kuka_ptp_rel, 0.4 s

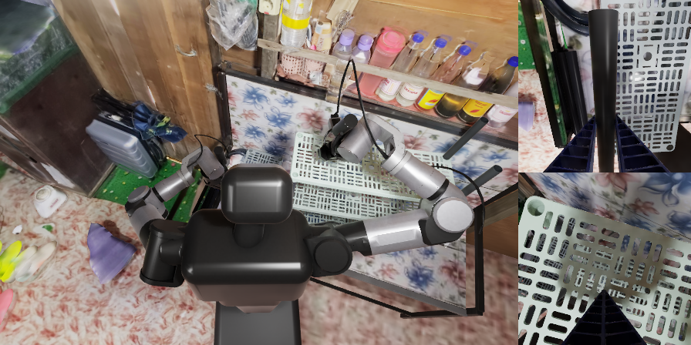R joints 47 -112 -88 -128 -109 81 -46, 330 -283 496, 42 6 -90, 13 -99 0, 0. L joints -46 41 -44 -100 54 91 56, 362 137 157, 8 -9 -99, -36 -93 5, 24. Camera -185 -26 1353, 47 -1 -88, -2 -100 0

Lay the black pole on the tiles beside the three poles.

L: PTP_REL {A1 0.10, A2 -4.14, A3 -3.61, A4 12.29, A5 -2.30, A6 -3.62, A7 3.46}
L: GRIP(0.0)
